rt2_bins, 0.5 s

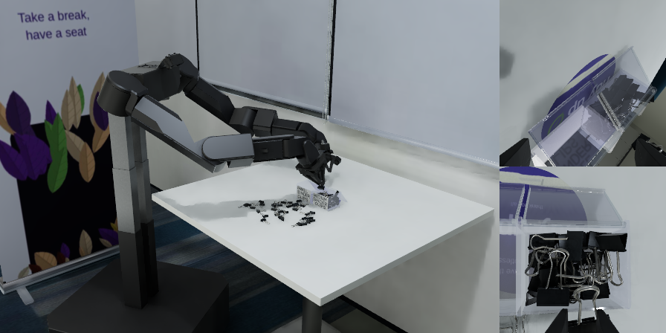R 624 74 99, 37 31 -87, 84 -51 18, 16. L 598 263 58, 40 -72 -56, 62 -24 75, 60. Camera 987 -1670 802, -32 88 -34, 94 34 0

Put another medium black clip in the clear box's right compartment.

0 137 137 124 126 130 126 255 128 128 128 128 128 128 101
